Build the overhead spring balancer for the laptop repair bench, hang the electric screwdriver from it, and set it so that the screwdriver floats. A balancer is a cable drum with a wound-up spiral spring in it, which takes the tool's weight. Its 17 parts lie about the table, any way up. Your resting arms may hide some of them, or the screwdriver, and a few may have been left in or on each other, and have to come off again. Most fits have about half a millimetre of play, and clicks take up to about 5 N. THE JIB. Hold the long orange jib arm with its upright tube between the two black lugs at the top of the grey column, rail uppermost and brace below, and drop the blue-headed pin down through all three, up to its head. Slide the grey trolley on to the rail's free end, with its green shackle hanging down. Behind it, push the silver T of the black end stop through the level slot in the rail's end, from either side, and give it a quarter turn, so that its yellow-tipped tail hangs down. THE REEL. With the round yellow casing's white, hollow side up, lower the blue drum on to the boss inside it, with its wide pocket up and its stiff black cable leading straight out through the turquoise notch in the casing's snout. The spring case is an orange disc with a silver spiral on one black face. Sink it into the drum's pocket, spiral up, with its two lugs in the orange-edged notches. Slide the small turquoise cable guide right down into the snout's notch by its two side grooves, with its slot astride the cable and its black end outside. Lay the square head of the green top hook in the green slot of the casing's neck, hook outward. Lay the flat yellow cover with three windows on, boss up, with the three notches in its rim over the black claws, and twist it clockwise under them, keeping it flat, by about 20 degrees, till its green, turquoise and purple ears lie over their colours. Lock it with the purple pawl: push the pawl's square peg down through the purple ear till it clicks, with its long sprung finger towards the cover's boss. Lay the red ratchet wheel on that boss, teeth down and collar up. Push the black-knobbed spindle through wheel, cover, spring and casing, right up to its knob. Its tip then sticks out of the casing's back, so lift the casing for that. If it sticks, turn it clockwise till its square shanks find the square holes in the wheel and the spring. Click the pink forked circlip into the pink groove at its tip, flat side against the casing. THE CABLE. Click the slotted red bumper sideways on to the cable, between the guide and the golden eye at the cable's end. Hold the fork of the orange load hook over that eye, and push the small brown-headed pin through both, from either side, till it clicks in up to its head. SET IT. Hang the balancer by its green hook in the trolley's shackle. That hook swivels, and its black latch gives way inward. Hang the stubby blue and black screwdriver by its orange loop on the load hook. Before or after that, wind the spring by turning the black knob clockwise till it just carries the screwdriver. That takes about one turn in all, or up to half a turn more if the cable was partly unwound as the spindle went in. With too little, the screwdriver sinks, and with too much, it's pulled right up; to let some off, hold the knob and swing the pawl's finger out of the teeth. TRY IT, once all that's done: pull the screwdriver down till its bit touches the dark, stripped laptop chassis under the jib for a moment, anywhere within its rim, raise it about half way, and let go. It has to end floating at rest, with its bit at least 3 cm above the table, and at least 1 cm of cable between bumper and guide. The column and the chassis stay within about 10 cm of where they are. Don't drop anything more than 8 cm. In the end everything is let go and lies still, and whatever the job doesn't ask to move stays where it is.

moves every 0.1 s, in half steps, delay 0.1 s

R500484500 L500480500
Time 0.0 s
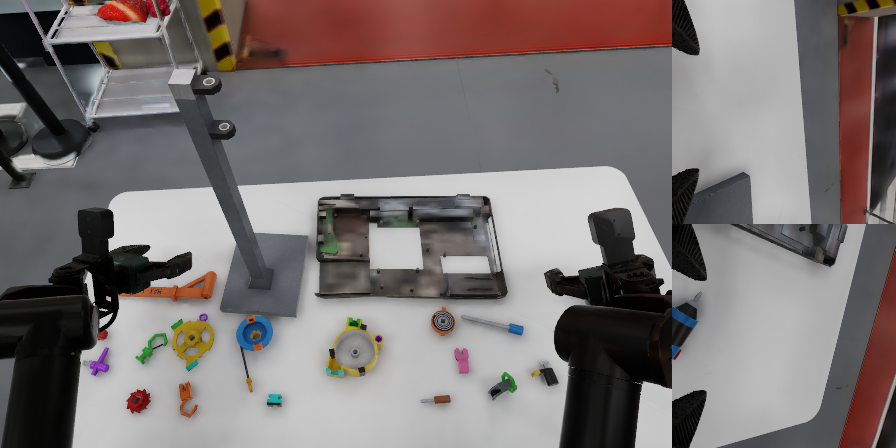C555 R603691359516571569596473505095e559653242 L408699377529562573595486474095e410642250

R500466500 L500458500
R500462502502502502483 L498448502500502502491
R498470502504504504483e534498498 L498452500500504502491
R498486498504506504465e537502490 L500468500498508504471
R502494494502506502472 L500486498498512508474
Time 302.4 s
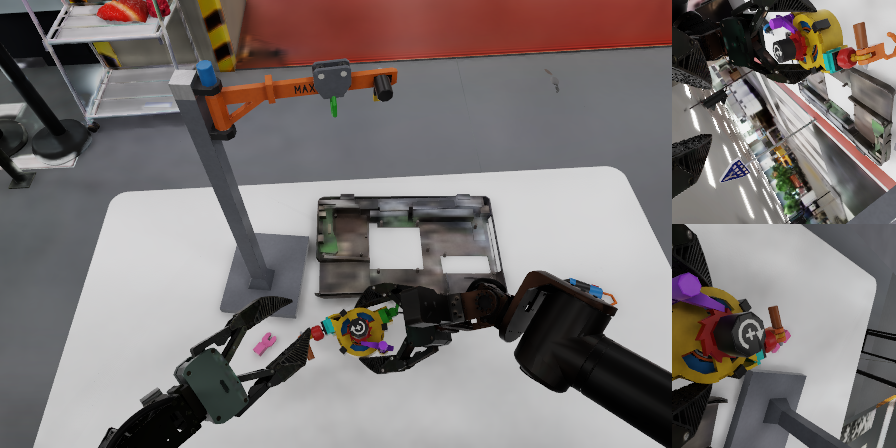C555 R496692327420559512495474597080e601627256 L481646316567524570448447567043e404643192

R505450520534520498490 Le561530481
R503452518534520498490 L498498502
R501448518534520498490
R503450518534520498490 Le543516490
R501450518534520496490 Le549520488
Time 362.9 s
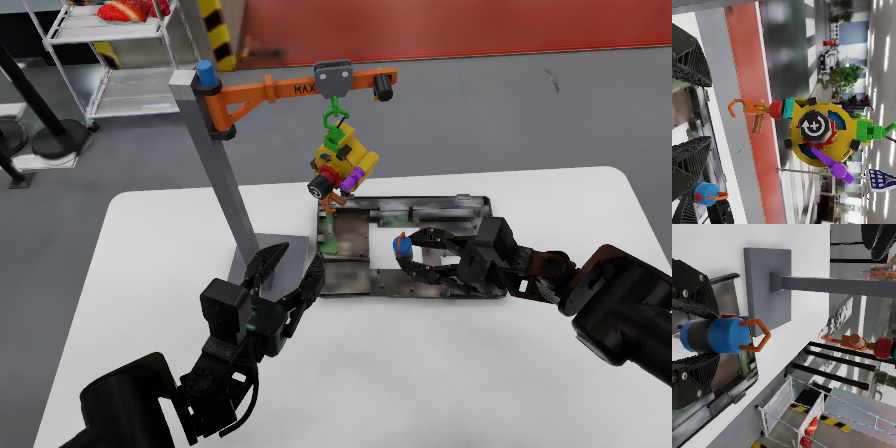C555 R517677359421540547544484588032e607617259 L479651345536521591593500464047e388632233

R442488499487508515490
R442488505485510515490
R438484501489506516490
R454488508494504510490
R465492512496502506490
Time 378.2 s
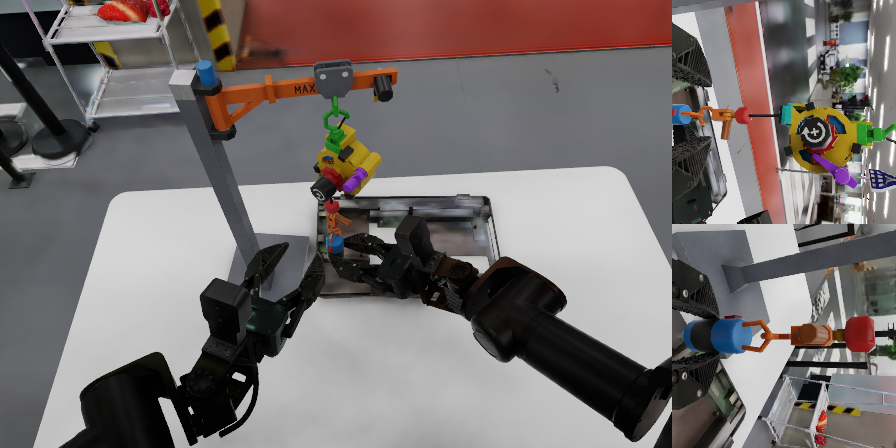C555 R489689367421535551555503583032e582630268 L479651345536521591593500464047e388632233

R502480510502500502521
R500480510502500502521
R500480510502502504519
R500482508502502504509
R500488506
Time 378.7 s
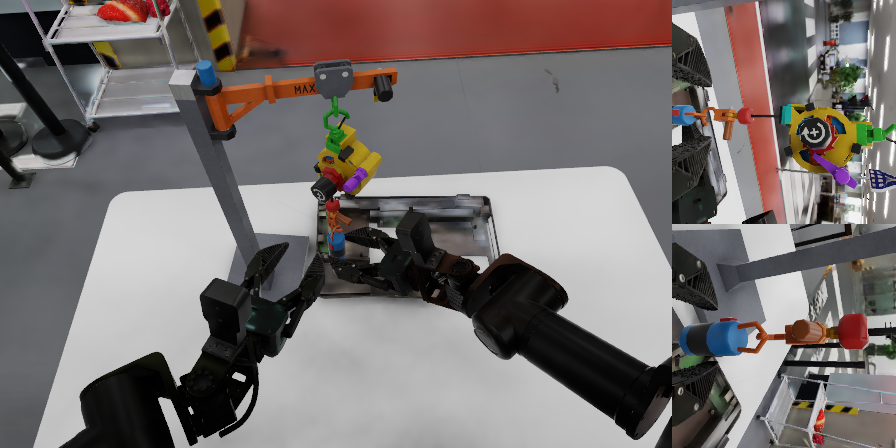C555 R489687368421534551555504583051e583629268 L479651345536521591593500464047e388632233

R500494504
R500494502
hold
hold
hold
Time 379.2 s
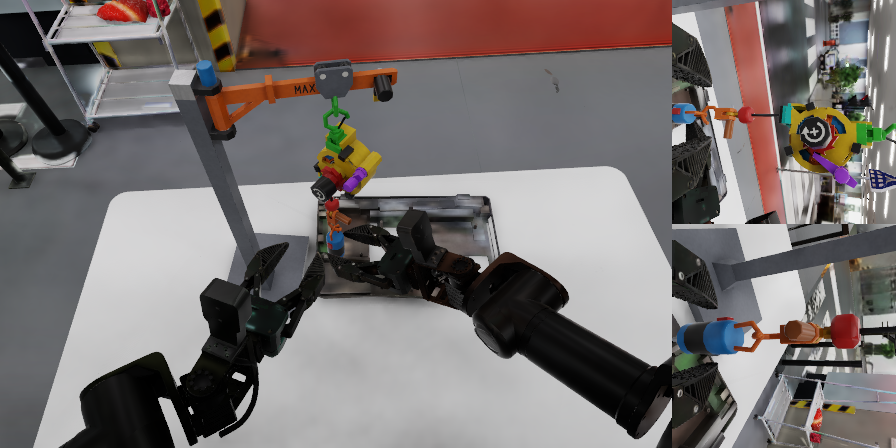C555 R489686368421533552556504583052e583629268 L479651345536521591593500464047e388632233

hold
hold
hold
hold
hold
hold
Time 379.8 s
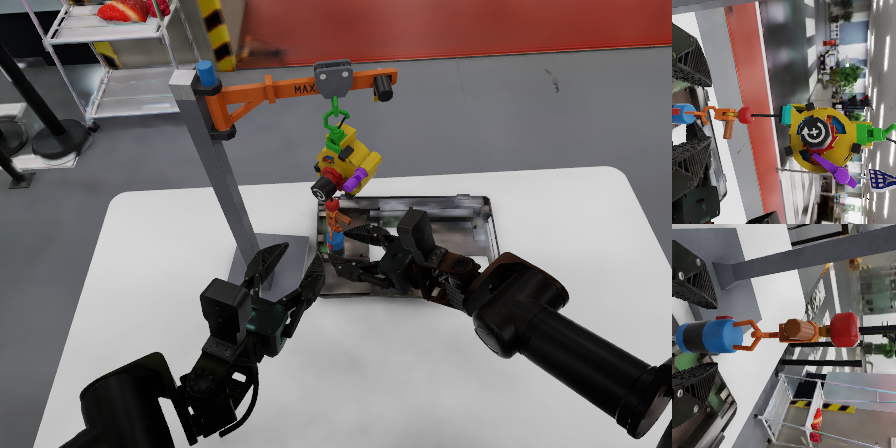C555 R489686368421533552556504583052e583629268 L479651345536521591593500464047e388632233

hold
hold
hold
hold
hold
hold
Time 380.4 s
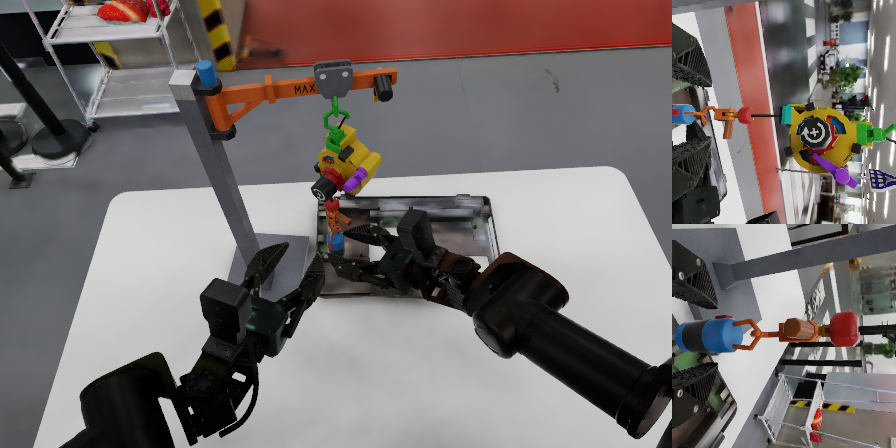C555 R489686368421533552556504583052e583629268 L479651345536521591593500464047e388632233

hold
hold
hold
hold
hold
hold
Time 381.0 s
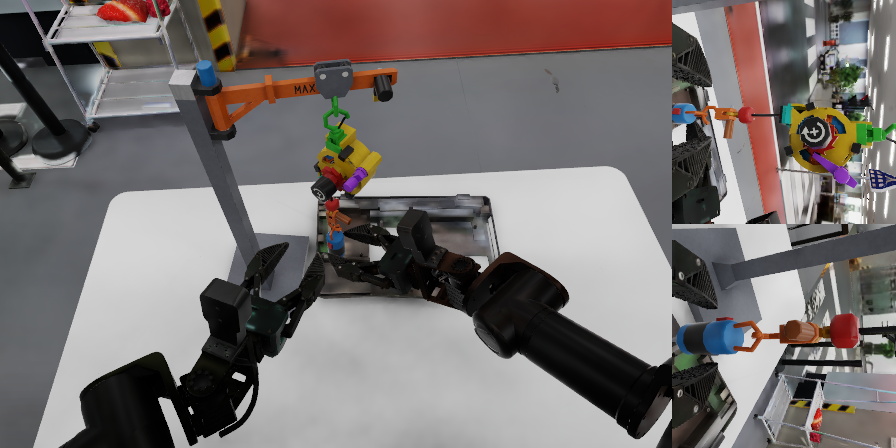C555 R489686368421533552556504583052e583629268 L479651345536521591593500464047e388632233

hold
hold
hold
hold
hold
hold
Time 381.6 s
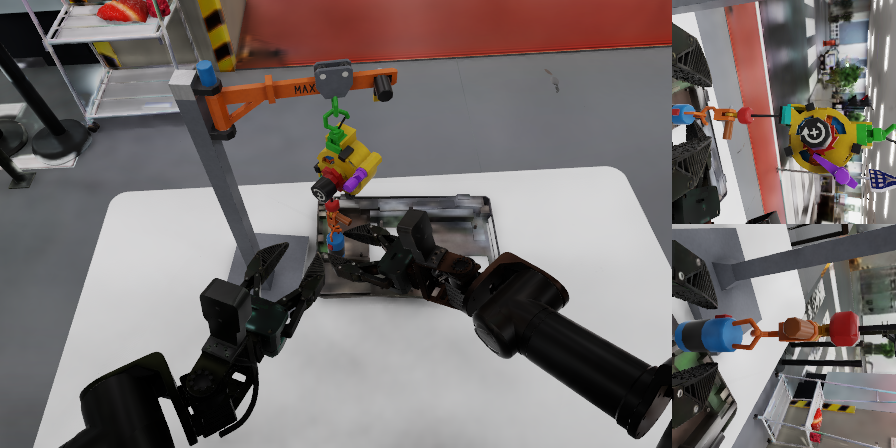C555 R489686368421533552556504583052e583629268 L479651345536521591593500464047e388632233

hold
hold
hold
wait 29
R498506502
R496512502
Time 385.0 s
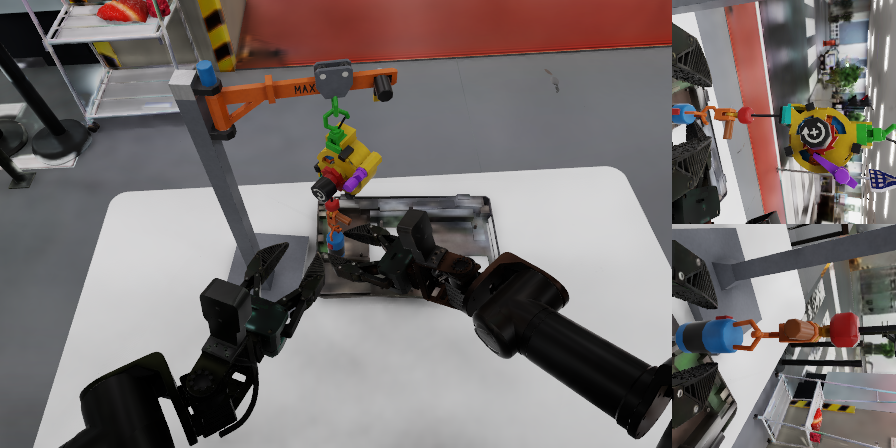C555 R489686369421533552556504583052e583629268 L479651345536521591593500464047e388632233

R494516500500498500494
R494516500500498498494
R496510500500500498460
R496504500500500500460
R496502498500500500462
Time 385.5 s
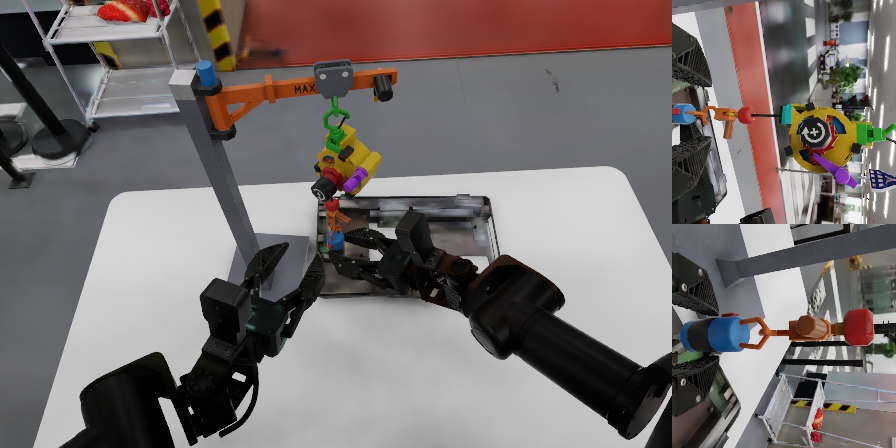C555 R489688369421533552556503583036e581630268 L479651345536521591593500464047e388632233

R496502498500498500469
R498502498500498500469
R498502500500500498469
R498498500
R498494500
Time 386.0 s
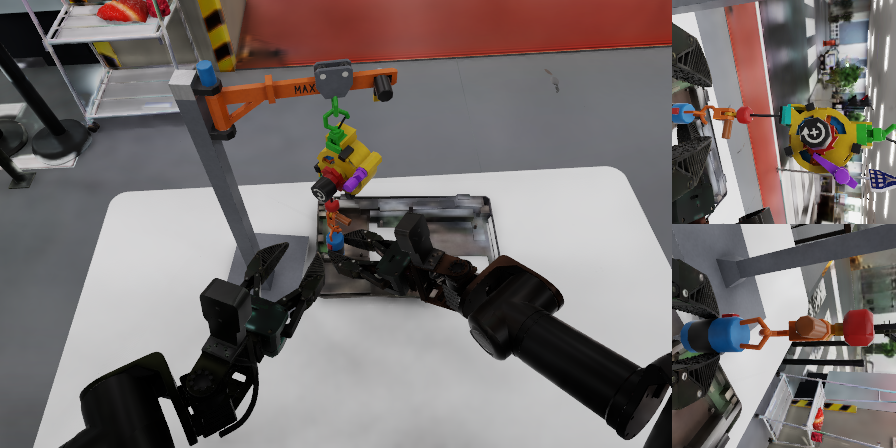C555 R488689369421533552556503583032e581630268 L479651345536521591593500464047e388632233

R502492502
R502490500
R500488500
R502488502
R500488502
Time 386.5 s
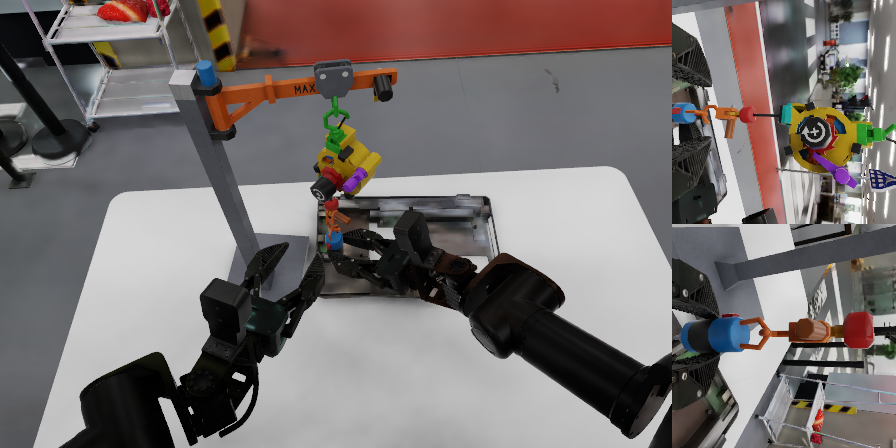C555 R488687368421534551555503583032e582630268 L479651345536521591593500464047e388632233

R502490504
R500492502
R502494502
R502496502500500502521
R502498502500500502521
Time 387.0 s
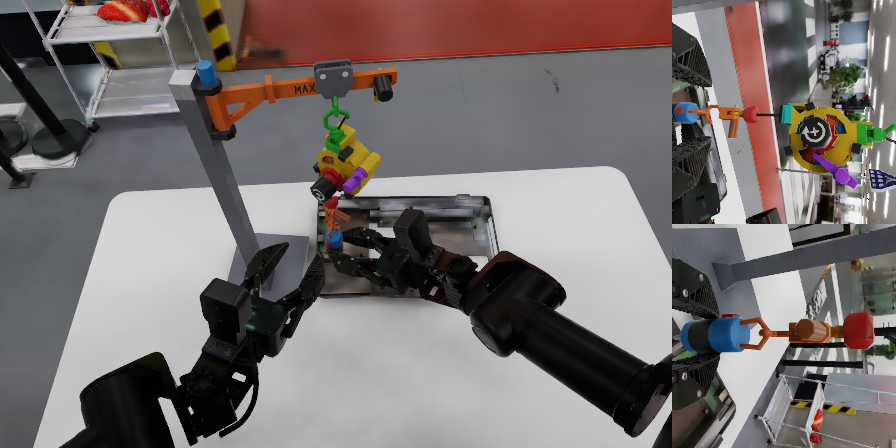C555 R488686369421533551555503583033e582629269 L479651345536521591593500464047e388632233

R502498502500502500519
R498500500500500500508
hold
hold
hold
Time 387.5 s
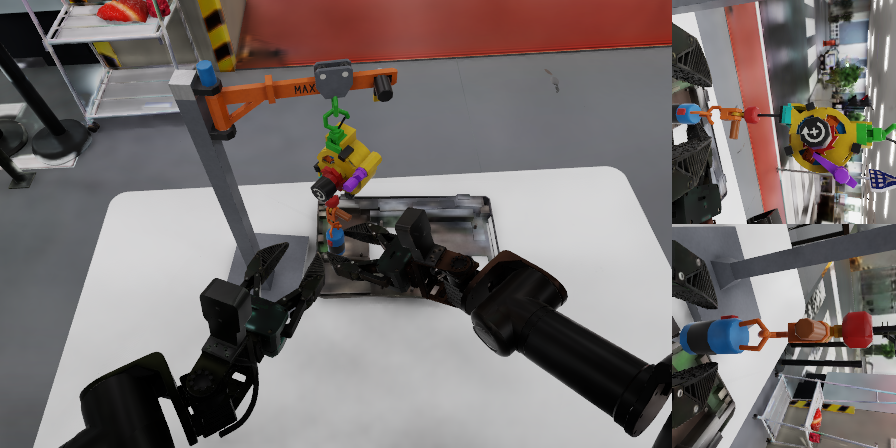C555 R489686369421533552556503583052e582629269 L479651345536521591593500464047e388632233

hold
hold
hold
hold
hold
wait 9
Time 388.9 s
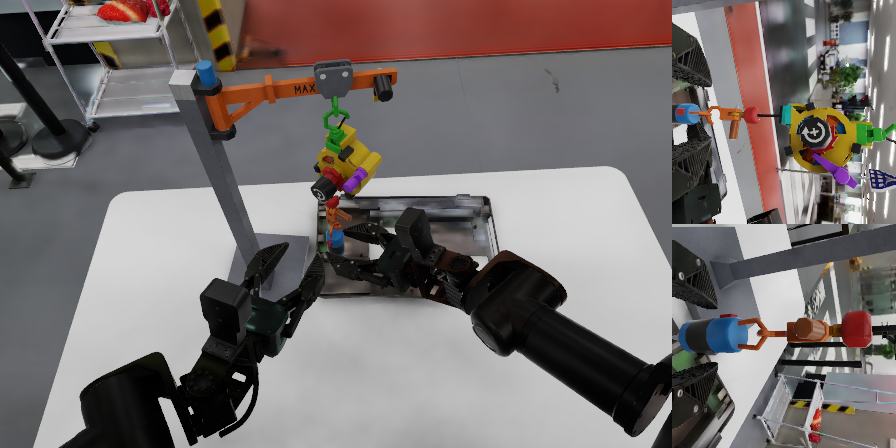C555 R488685369421533552555503583052e583629268 L479651345536521591593500464047e388632232

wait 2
R508496494 L496498490
R517494489 L491496480
R529492483 L488494467
R535490482 L486492461
R543486476 L486492457
R549484472 L484492459
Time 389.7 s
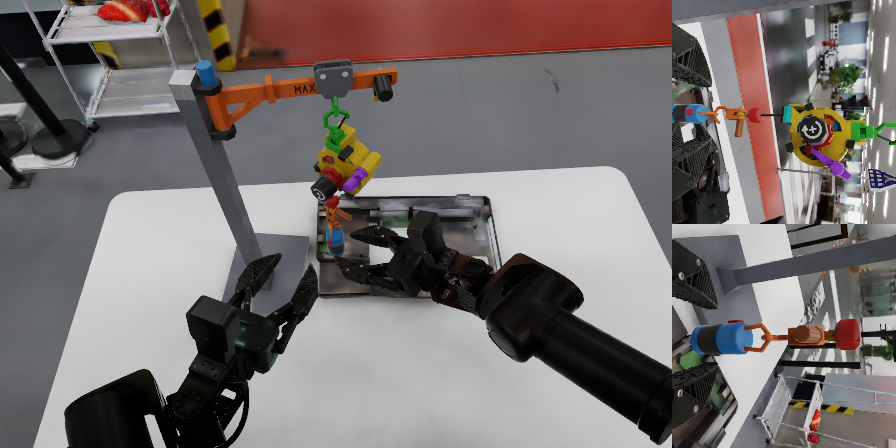C555 R493683365421533551555503583052e589628266 L477649339536521591593500464047e384628229

R553484470 L488496467
R547484472 L493498478
R539488478 L495498486
R531490481 L494496490
R519494489 L496498494
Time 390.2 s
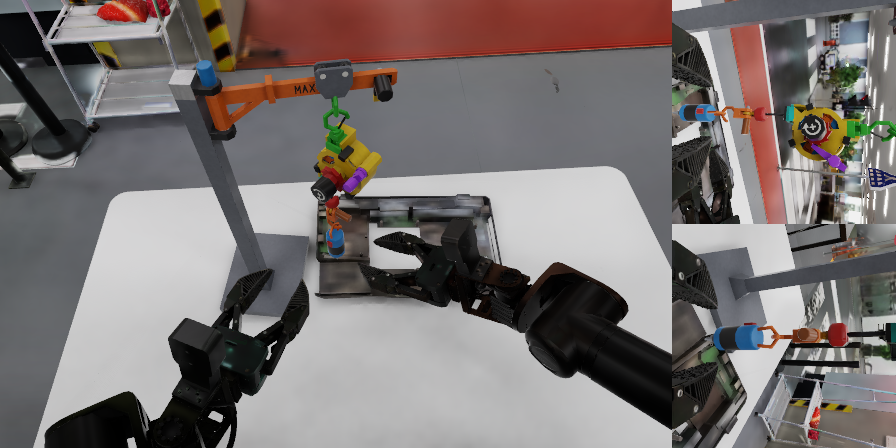C555 R504679359421533551555503583052e601624260 L474648332536521591593500463047e380623225

R516494493
R516494491
R518494491
R514496491
R514496493
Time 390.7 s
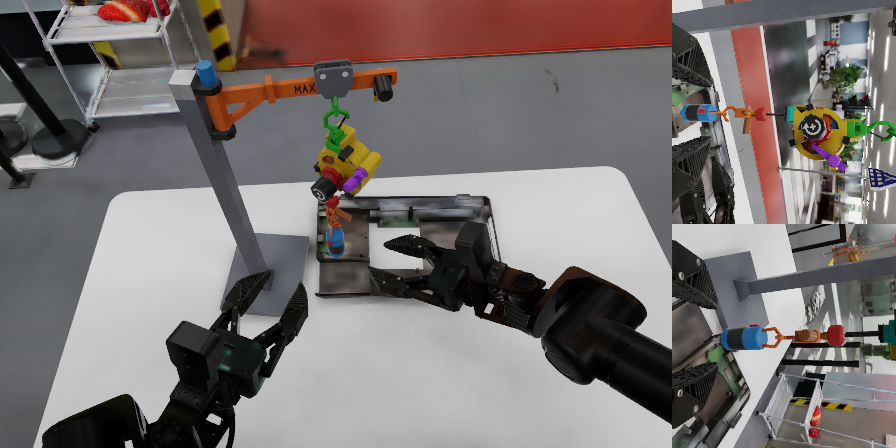C555 R508677356421533551555503583052e604622257 L474648332536521591593500463047e380623225

R514496493
R514494493
R508496494
R504498498
hold
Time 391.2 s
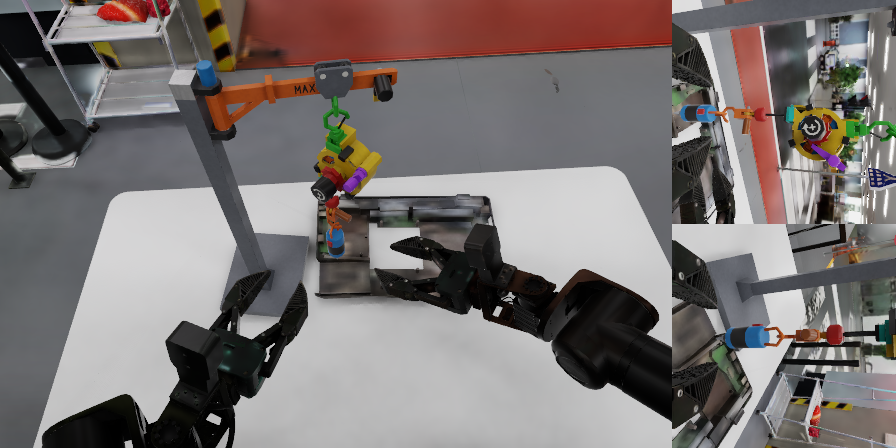C555 R510677355421533551555503583052e607621256 L474648332536521591593500464047e380623225

hold
hold
hold
hold
hold
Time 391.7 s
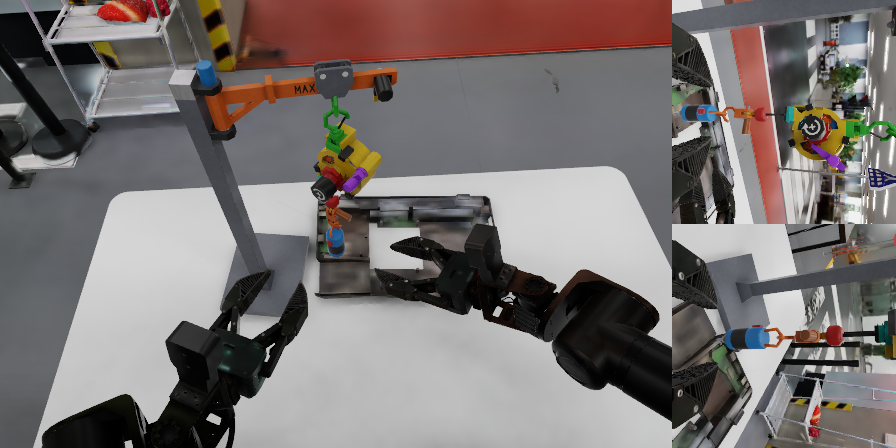C555 R510676355421533551555503583052e607621256 L474648332536521591593500464047e380623225

hold
hold
hold
hold
hold
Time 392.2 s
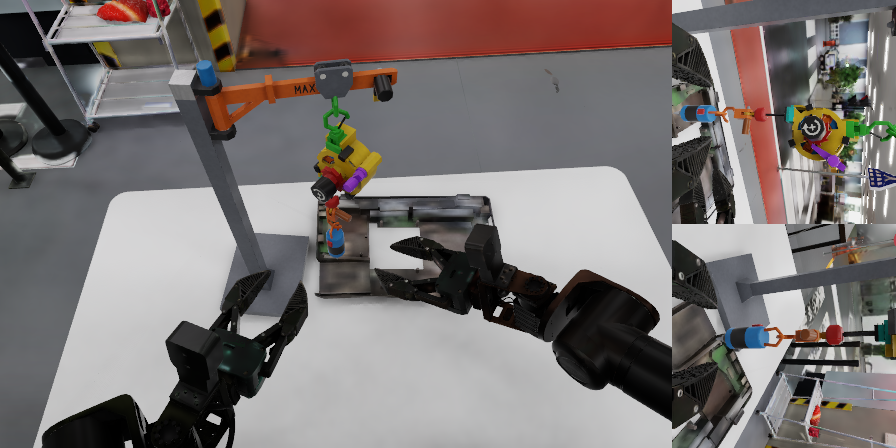C555 R510676355421533551555503583052e607621256 L474648332536521591593500464047e380623225

hold
hold
hold
hold
hold
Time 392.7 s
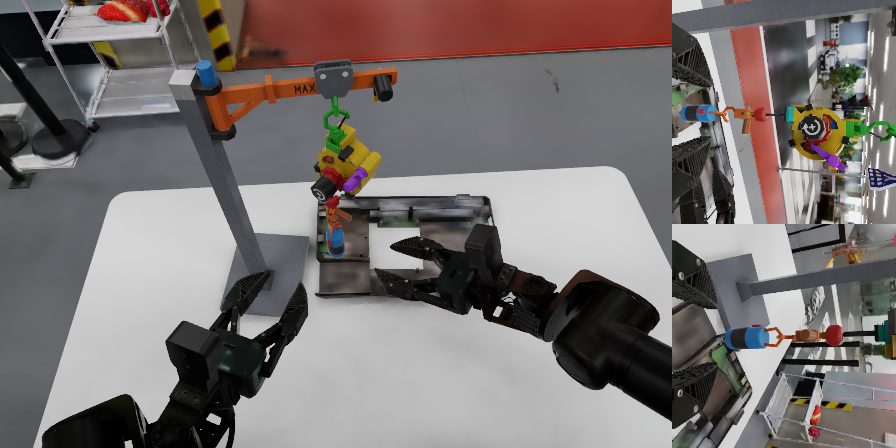C555 R510676355421533551555503583052e607621256 L474648332536521591593500464047e380623225

done
